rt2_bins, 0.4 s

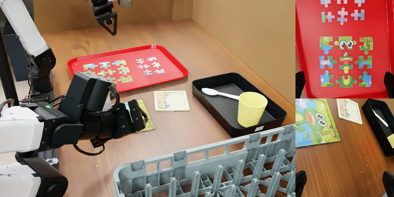R 211 -95 109, 64 52 -56, 76 -35 54, 93. L 257 342 184, 31 -1 -95, -3 -100 0, 93. Camera 101 -631 570, 23 78 -58, 96 -28 0

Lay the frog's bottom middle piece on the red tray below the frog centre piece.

0 128 128 128 128 128 128 0 128 128 128 128 128 128 0
